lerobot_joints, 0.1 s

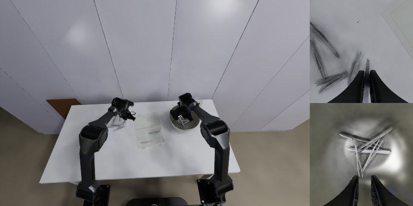R joints 16 119 -97 -11 66 -93, 430 -221 103, 9 -14 -99, 92 39 3, 15. L joints -17 124 -96 7 59 8, 448 194 83, 15 9 -98, -47 -87 -15, 6. Camera -85 -7 913, 62 -1 -78, -4 -100 -1
{"right_j1.pos": 15.7, "right_j2.pos": 119.4, "right_j3.pos": -96.7, "right_j4.pos": -11.3, "right_j5.pos": 65.9, "right_j6.pos": -93.2, "right_grip.pos": 15, "left_j1.pos": -16.9, "left_j2.pos": 123.9, "left_j3.pos": -96.4, "left_j4.pos": 7.3, "left_j5.pos": 59.0, "left_j6.pos": 8.1, "left_grip.pos": 6}

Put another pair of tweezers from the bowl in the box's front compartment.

{"right_j1.pos": 12.3, "right_j2.pos": 123.6, "right_j3.pos": -98.9, "right_j4.pos": -8.7, "right_j5.pos": 66.3, "right_j6.pos": -101.0, "right_grip.pos": 13, "left_j1.pos": -17.8, "left_j2.pos": 121.7, "left_j3.pos": -93.9, "left_j4.pos": 4.2, "left_j5.pos": 57.1, "left_j6.pos": -2.9, "left_grip.pos": 0}
